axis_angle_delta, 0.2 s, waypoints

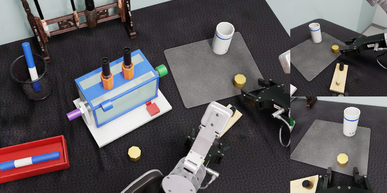R 470 -336 52, 81 23 -54, 26 -97 -1, 47. L 370 -175 71, 55 -61 -57, -74 -67 0, 17. Camera 119 59 840, 46 -14 -88, -29 -96 0

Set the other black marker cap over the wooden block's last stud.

right position: 0.3 -0.2 0.3; rotation: 0.19 -0.98 -0.11 0.3; gripper: 4.8
left position: 0.0 0.0 0.0; gripper: 0.0
